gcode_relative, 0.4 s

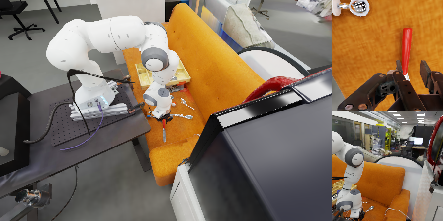R 335 -133 54, 0 0 -100, 89 -46 0, 30. Camera 78 -663 1038, 27 52 -81, 89 -46 0

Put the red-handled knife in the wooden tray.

G91 G1 X1.2 Y-0.4 Z-19.2 A0.0 B0.0 C0.0 S30.6
